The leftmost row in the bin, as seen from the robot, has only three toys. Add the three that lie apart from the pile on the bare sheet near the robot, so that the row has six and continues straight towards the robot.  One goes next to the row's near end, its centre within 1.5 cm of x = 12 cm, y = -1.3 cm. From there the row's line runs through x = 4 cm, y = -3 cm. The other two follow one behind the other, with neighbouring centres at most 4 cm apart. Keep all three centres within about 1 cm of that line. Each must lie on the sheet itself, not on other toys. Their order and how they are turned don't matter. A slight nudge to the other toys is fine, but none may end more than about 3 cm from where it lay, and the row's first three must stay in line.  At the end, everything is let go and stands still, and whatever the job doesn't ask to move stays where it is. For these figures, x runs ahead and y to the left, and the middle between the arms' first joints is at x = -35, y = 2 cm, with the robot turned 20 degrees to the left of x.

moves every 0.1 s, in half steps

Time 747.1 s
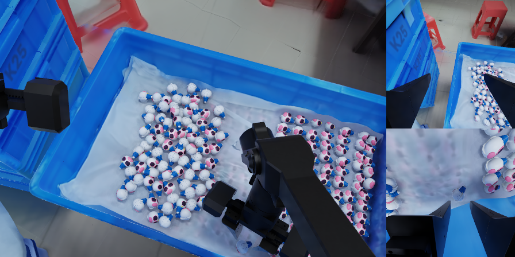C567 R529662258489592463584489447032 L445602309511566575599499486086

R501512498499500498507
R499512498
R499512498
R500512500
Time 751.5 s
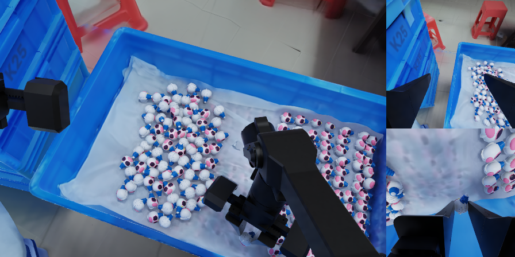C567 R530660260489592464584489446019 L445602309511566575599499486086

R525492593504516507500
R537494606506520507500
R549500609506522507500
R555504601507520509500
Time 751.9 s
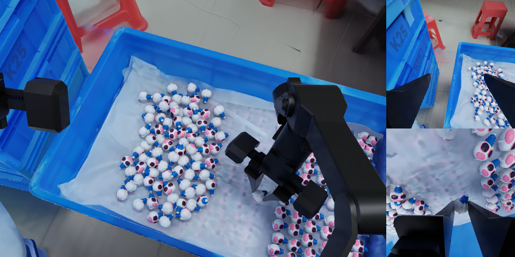C567 R538660283479593470575495434019 L445602309511566575599499486086

R556506584506518507500
R547508564505514505500
R530504540503510503500
R512502515
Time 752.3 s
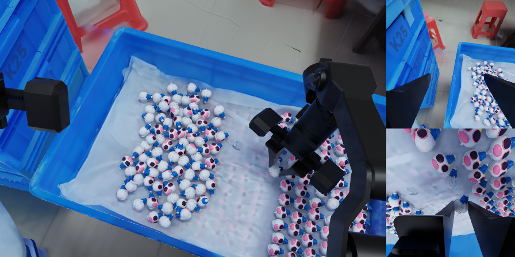C567 R547662294474593474569499427019 L445602309511566575599499486086

hold
hold
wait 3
R498506501
R500510500
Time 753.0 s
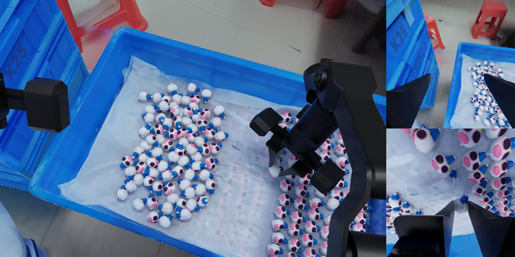C567 R547662294473593474569499427019 L445602309511566575599499486086

R500514500
R499512498
R499512498
R500510500
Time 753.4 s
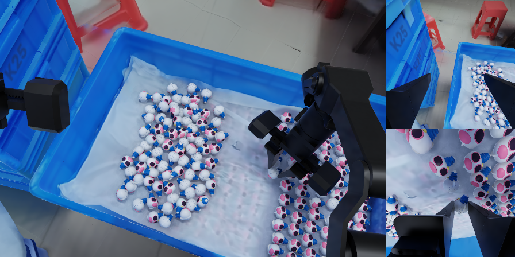C567 R546665294473593474569499427019 L445602309511566575599499486086

R500510500
R500510500
R500508500
R498508499
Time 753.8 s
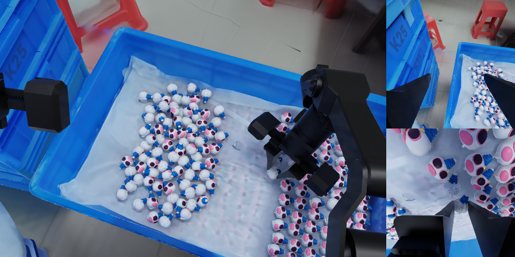C567 R546666294473593474569499427019 L445602309511566575599499486086

R498510501
R500510500
R499508498
R498508499
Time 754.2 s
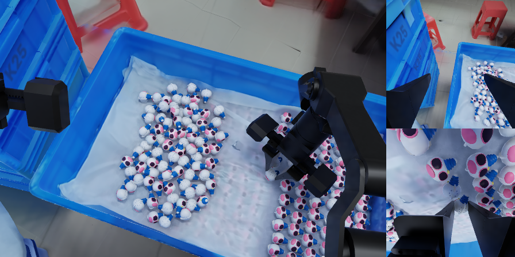C567 R546668294473593474569499428019 L445602309511566575599499486086

R500508500
R500504500
hold
hold
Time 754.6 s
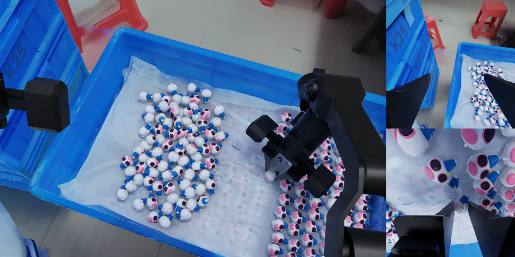C567 R546669294473593474569499428019 L445602309511566575599499486086

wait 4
R502488499502500499514
R502476499500500500514
R501470502500500500509
R500470500
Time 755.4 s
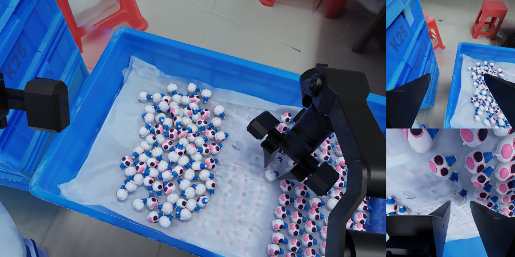C567 R546665294473593474569499428031 L445602309511566575599499486086

R500470500
R500480500
R500482500
R500476500
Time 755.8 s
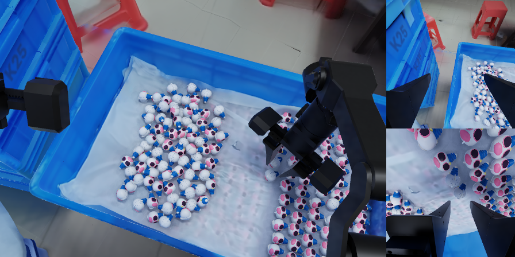C567 R546660294473593474569500428031 L445602309511566575599499486086

R500470500
R500470500
R501468502
R500482500
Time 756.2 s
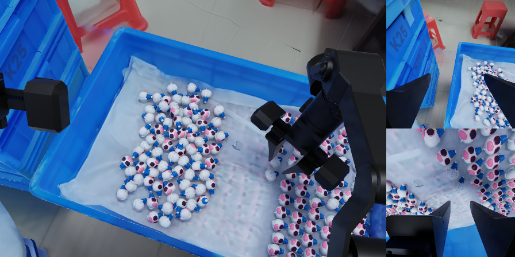C567 R546655294473593475569500428031 L445602309511566575599499486086

R500494500
hold
hold
hold
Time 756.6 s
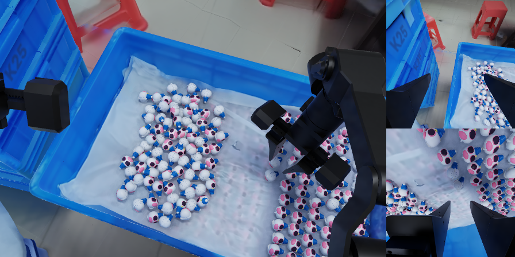C567 R546654294474593475569500428031 L445602309511566575599499486086

hold
hold
hold
hold
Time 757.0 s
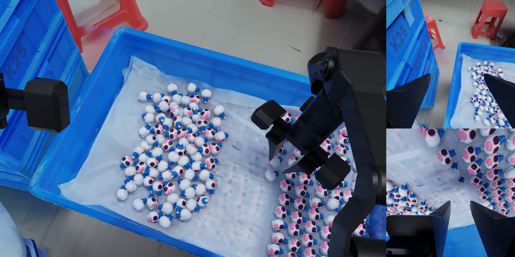C567 R546654294474593475569500427031 L445602309511566575599499486086

hold
hold
hold
hold
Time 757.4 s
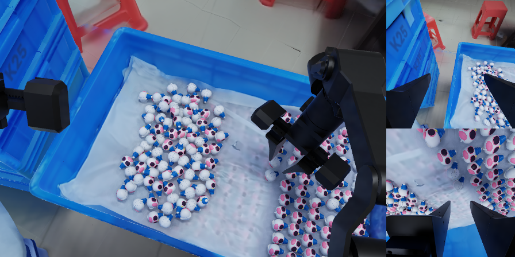C567 R546654294474593475569500427031 L445602309511566575599499486086

done
